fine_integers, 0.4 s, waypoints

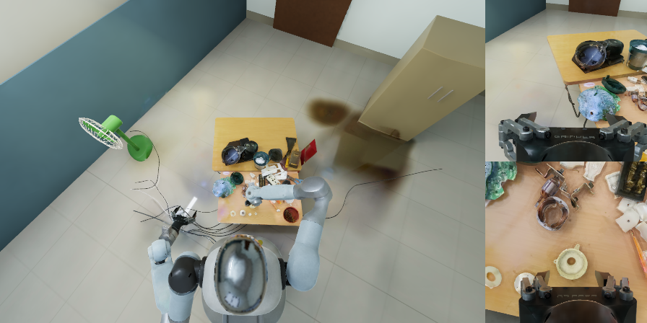R 366 -60 55, 0 -1 -100, 22 -97 1, 70. L 300 331 250, 79 -21 -58, -25 -97 2, 104. Camera 76 -12 1432, 41 2 -91, 2 -100 -1
36619,-5951,5498,31130,3538,34,6993,29956,33088,25036,26576,-3272,13758,10360

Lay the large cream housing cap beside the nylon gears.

37362,-5717,5192,31308,2662,39,7029,29956,33088,25036,26576,-3272,13758,10360
